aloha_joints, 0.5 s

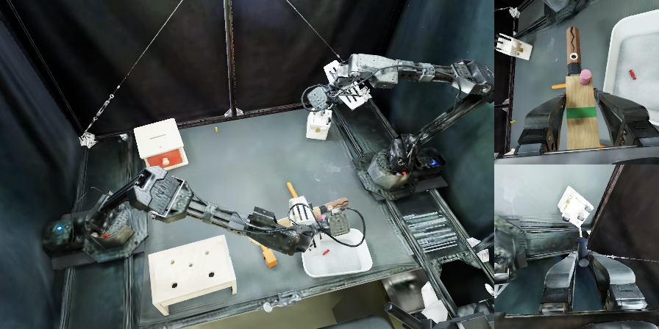R joints -19 -25 23 -30 93 -35, 173 -299 269, 47 -18 -87, 87 29 40, 14. L joints -29 41 -33 49 71 -37, -150 -109 131, 51 -54 -67, -82 -8 -56, 42. Camera -510 150 905, 60 -13 -79, -22 -97 -1
[-0.512, 0.720, -0.574, 0.852, 1.235, -0.646, 0.70, -0.340, -0.445, 0.394, -0.517, 1.627, -0.611, 0.23]

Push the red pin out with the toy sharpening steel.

[-0.512, 0.720, -0.574, 0.853, 1.235, -0.646, 0.41, -0.382, -0.443, 0.469, -0.513, 1.542, -0.608, 0.00]
